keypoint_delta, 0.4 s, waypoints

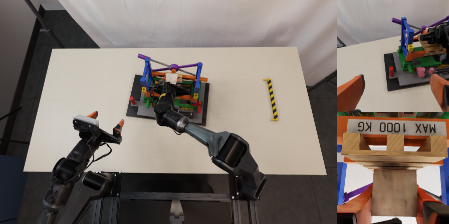R -10 778 415, 12 50 86, -99 1 14, 47. L -234 683 216, 27 48 83, 95 1 -31, 91. Camera 980, -3 94 33, 100 3 0

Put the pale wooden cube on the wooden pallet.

R501503499453504505545503492 L500500500504500499496500501
